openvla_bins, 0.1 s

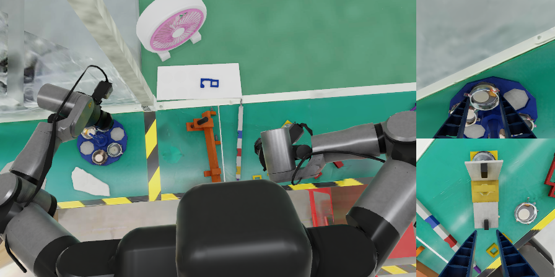R 192 56 1079, 11 3 99, 77 62 -11, 30. L -345 -48 1147, 2 12 99, 94 33 -6, 44. Camera 1147, 0 -17 -99

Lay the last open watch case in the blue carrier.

128 128 128 128 128 128 76 128 129 128 128 128 128 143
